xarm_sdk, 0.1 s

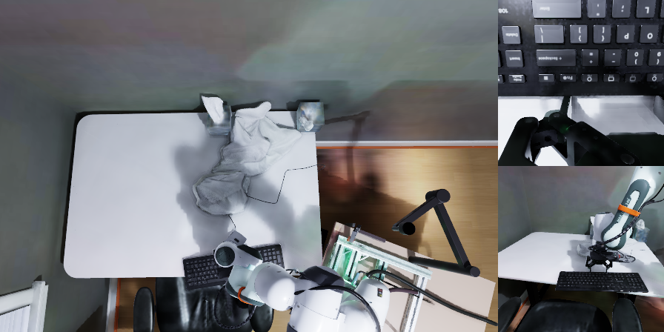R 515 -11 3, 1 -1 -100, 86 51 0, 85. Camera 456 -134 1493, 8 -18 -98, -93 -37 -1
arm.set_servo_cartesian([514.9, -11.3, 3.3, 179.8, 0.7, 120.4])
arm.set_gripper_position(850)

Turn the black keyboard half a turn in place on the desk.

arm.set_servo_cartesian([485.6, 16.1, 5.1, 180.1, 0.2, 120.9])
